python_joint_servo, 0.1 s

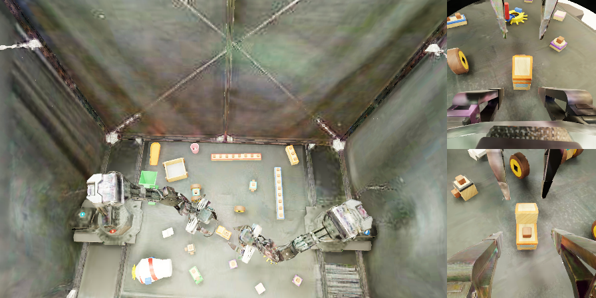R joints 27 10 43 80 -44 -43, -56 -39 78, 36 78 -51, 91 -42 1, 52. L joints 12 11 45 75 -31 -46, -11 46 44, -34 -69 -64, -90 43 1, 52. Camera -219 11 1244, 44 0 -90, 3 -100 2
right.servo_j([0.468, 0.181, 0.746, 1.393, -0.769, -0.752])
right.gripper.move(0.052)
left.servo_j([0.217, 0.190, 0.787, 1.304, -0.535, -0.806])
left.gripper.move(0.052)

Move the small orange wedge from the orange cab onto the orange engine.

right.servo_j([0.455, 0.201, 0.719, 1.382, -0.770, -0.745])
left.servo_j([0.214, 0.189, 0.782, 1.305, -0.534, -0.810])
